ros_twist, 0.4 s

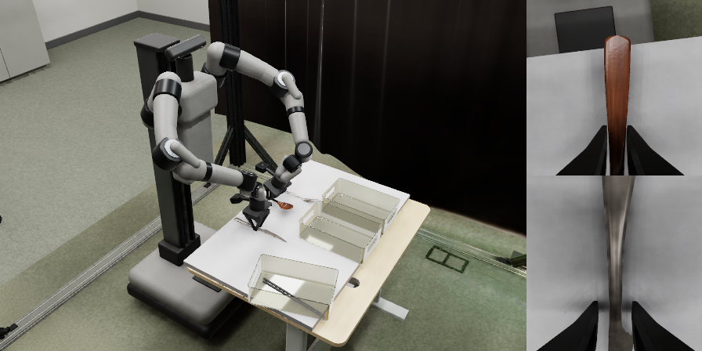R 343 -86 15, -1 -1 -100, 2 100 -1, 23. L 303 68 37, -42 5 -91, 15 99 -1, 13. Camera 1153 -1301 1239, -45 69 -56, 84 54 0

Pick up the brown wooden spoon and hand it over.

right_twist: {linear: {x: 0.002, y: 0.002, z: 0.000}, angular: {x: 0.00, y: 0.00, z: 0.01}}
right_gripper: {position: 0.027}
left_twist: {linear: {x: 0.004, y: -0.002, z: 0.004}, angular: {x: 0.00, y: 0.00, z: 0.00}}
left_gripper: {position: 0.000}
